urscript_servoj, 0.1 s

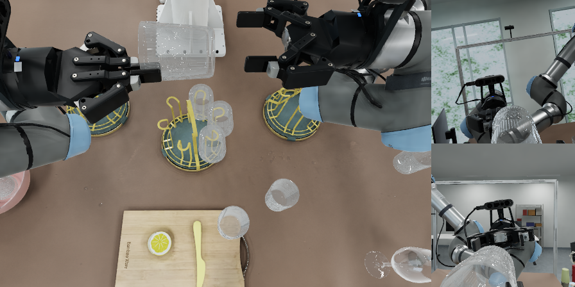R joints 61 -33 56 43 130 51, 595 -65 514, -5 100 0, 100 5 0, 8. L joints -59 -143 -68 -213 -126 -40, 566 53 542, -1 -100 0, -99 1 -15, 88. Camera 834 -16 815, -40 9 -91, 7 100 7
servoj([1.0615, -0.5785, 0.9692, 0.7562, 2.2706, 0.8984]) # right
rq_move(230) # right
servoj([-1.0383, -2.4907, -1.1904, -3.7164, -2.2074, -0.7035]) # left
rq_move(0) # left

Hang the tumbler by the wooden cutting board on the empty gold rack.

rq_move(255) # right
servoj([-1.0125, -2.5006, -1.1696, -3.7104, -2.1958, -0.6753]) # left
rq_move(1) # left
